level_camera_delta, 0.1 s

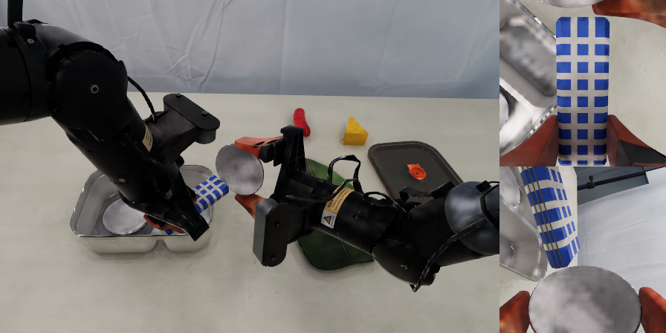R 1 334 326, -75 20 63, 1 -95 31, 78. L -86 337 257, 18 97 18, 70 0 -71, 33. Camera 485, 1 70 71, 100 -2 0

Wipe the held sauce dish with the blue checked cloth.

R501501500473506522487 L478505478504501495487
